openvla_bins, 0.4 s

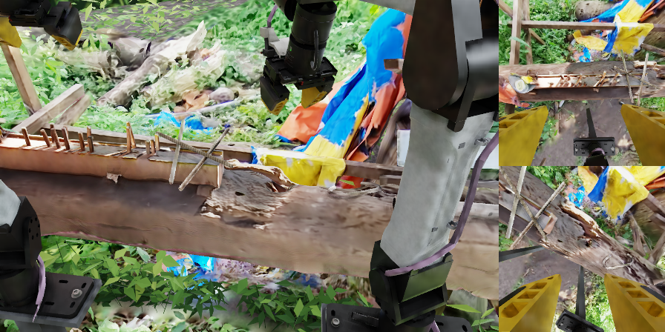R 74 -109 698, -12 63 77, 90 -25 35, 55. L -352 -212 668, 6 47 88, 99 8 -11, 94. Camera 516, 0 -82 -57

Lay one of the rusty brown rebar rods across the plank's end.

51 140 164 119 87 96 94 128 128 128 128 128 128 255
